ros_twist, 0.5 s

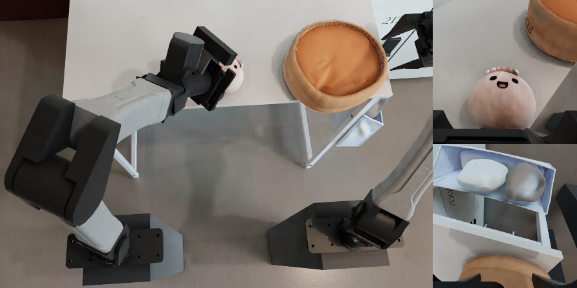R 402 -396 54, 14 34 -93, -97 -16 -20, 74. L 344 28 28, 48 -54 -70, -74 -67 1, 51. Camera -35 38 789, 31 -1 -95, -6 -100 0

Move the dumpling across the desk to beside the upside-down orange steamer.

right_twist: {linear: {x: 0.000, y: 0.000, z: 0.000}, angular: {x: 0.00, y: 0.00, z: 0.00}}
right_gripper: {position: 0.074}
left_twist: {linear: {x: 0.066, y: -0.074, z: -0.003}, angular: {x: -0.01, y: 0.00, z: 0.00}}
left_gripper: {position: 0.052}
